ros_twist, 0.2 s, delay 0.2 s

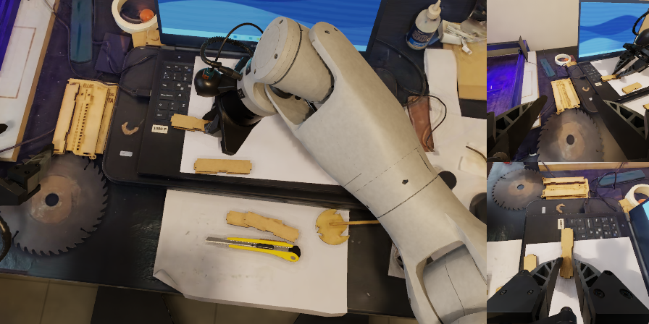R 444 49 58, 3 49 -87, 100 -7 0, 20. L 355 288 154, 76 -25 -60, -30 -95 3, 82. Camera 119 -39 807, 33 3 -94, 10 -100 0

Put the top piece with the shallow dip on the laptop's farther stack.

right_twist: {linear: {x: 0.000, y: 0.001, z: 0.007}, angular: {x: 0.00, y: 0.00, z: 0.00}}
right_gripper: {position: 0.020}
left_twist: {linear: {x: 0.000, y: 0.000, z: 0.000}, angular: {x: 0.00, y: 0.00, z: 0.00}}
left_gripper: {position: 0.082}
